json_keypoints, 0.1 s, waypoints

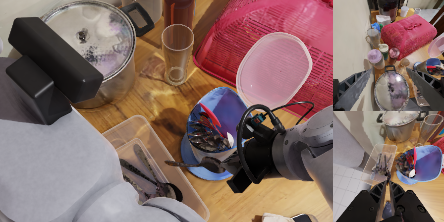R 234 -138 221, -19 52 -83, 98 6 -19, 4. L 353 293 419, 54 -17 -82, -27 -96 2, 83. Camera -38 -258 971, 33 32 -89, 70 -72 0
{"right": {"points": [256.9, -200.4, 321.1, 222.3, -139.0, 223.2, 245.8, -137.6, 218.8]}, "left": {"points": [287.8, 313.3, 518.0, 338.9, 243.6, 420.2, 367.0, 342.2, 418.4]}}

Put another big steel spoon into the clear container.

{"right": {"points": [218.6, -197.8, 263.1, 185.9, -114.5, 182.7, 205.1, -114.4, 177.4]}}
